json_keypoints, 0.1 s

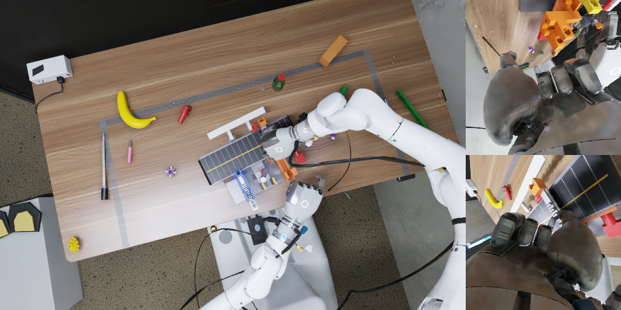R 512 -69 116, 48 5 -88, 18 -98 4, 8, tips -57 -155 226, -55 -169 225, -28 -145 132, -7 -147 129, 13 -153 122. L 344 -151 136, 42 -28 -86, 77 -39 51, 53, tips -73 137 219, -73 202 221, -33 152 123, -12 154 120, 8 159 113. Camera 404 98 1133, 10 -3 -99, -28 -96 0
{"right": {"points": [454.8, -75.3, 221.4, 509.2, -55.5, 115.4, 514.5, -83.4, 116.7], "thumb": [-56.6, -154.8, 226.3], "index": [-55.3, -169.0, 225.0], "middle": [-28.2, -145.3, 131.9], "ring": [-7.1, -146.8, 129.0], "little": [12.7, -152.8, 121.9]}, "left": {"points": [293.2, -116.9, 239.2, 371.9, -165.0, 154.3, 316.2, -136.3, 117.5], "thumb": [-72.5, 136.7, 219.2], "index": [-73.5, 201.8, 220.7], "middle": [-32.6, 151.7, 122.7], "ring": [-11.7, 153.7, 120.4], "little": [8.2, 159.4, 113.2]}}

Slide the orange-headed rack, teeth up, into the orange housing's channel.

{"right": {"points": [448.5, -76.7, 220.7, 503.4, -61.0, 114.7, 507.1, -80.6, 115.6], "thumb": [-56.8, -154.4, 226.5], "index": [-55.4, -169.2, 225.1]}, "left": {"points": [293.2, -117.0, 239.3, 372.9, -165.5, 155.0, 315.4, -135.9, 117.0], "thumb": [-72.7, 136.9, 219.1], "index": [-73.1, 200.9, 220.7], "middle": [-32.7, 151.8, 122.5]}}
